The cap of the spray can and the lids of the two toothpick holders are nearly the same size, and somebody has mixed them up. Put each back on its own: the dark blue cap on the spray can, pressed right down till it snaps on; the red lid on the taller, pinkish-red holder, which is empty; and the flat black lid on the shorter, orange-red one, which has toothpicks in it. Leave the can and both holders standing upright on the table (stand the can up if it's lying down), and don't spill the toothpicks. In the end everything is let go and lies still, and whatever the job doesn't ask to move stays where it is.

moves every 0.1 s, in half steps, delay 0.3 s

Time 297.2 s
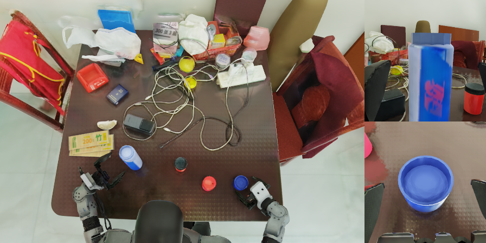C570 R561768281448556564578500563081e560734211 L442736295574466559562500422080e427753226

R488516508
R488514508500500500494
R488512506500498500494
R491508504500498500490
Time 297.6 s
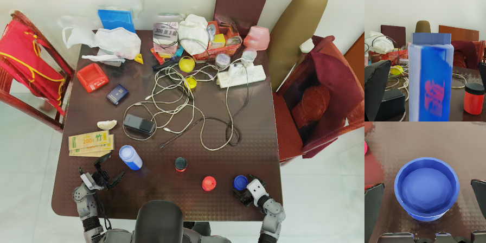C570 R559771283448557564578501563081e559736213 L442736295574466559562500422080e427753226

R491504504500498502493
R493504503
R493502503
R494502501
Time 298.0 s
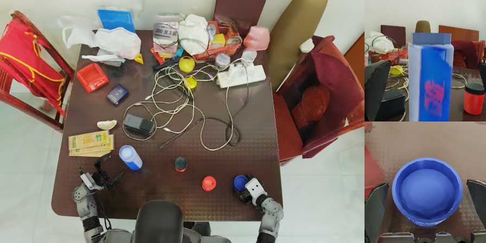C570 R558772284448557564578500563072e559737214 L442736295574466559562500422080e427753226

R494502501
R494502501500498500460
R496500501500500500460
R498500502502500500460
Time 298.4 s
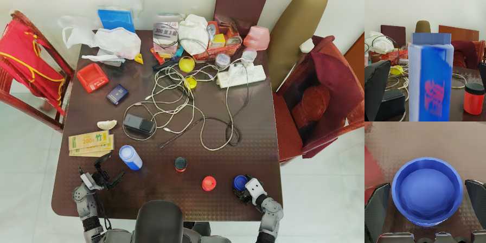C570 R558772284448557564578501563070e559737214 L442736295574466559562500422080e427753226

R500500500500500500460
R500500500500500500460
hold
R500488500
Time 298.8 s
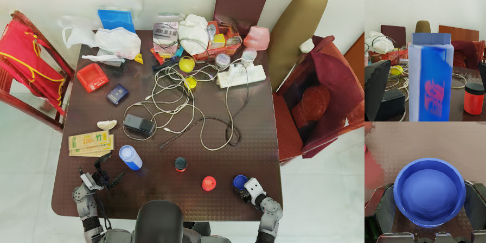C570 R557772284448557564577501563056e559737214 L442736295574466559562500422080e427753226

R500476498
R502472500
R502466502
R502464502
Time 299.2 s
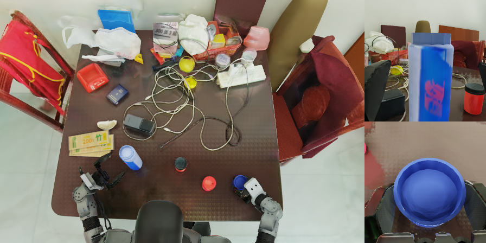C570 R557772284448557563577501563056e559737214 L442736295574466559562500422080e427753226

R502460502
R502458502
R500458502
R500460502
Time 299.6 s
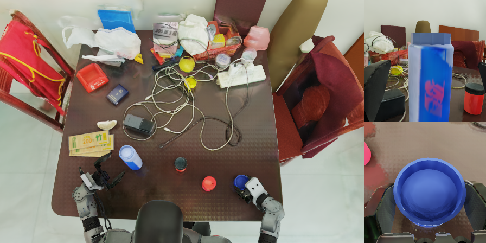C570 R557767284448558563577500563056e560734213 L442736295574466559562500422080e427753226

R500470502
R502470500
R502468500
R502460500
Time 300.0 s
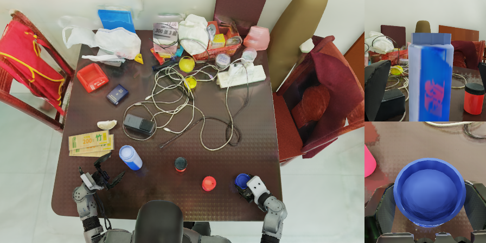C570 R557761284448558563578500563056e561732212 L442736295574466559562500422080e427753226

R500460500
R500460500
R500468500
R502480500
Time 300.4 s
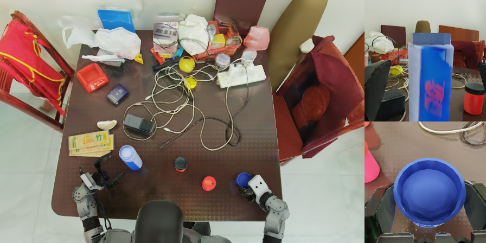C570 R558757284448558563578500563056e562730212 L442736295574466559562500422080e427753226

R502490500
R502494500
R502494500
R502494500
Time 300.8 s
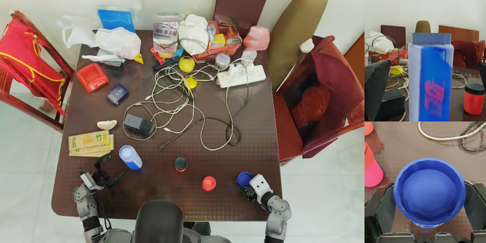C570 R557753284448557563578500563056e563728212 L442736295574466559562500422080e427753226

R502494500
R502496500
hold
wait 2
R500500502501502504490e500504502
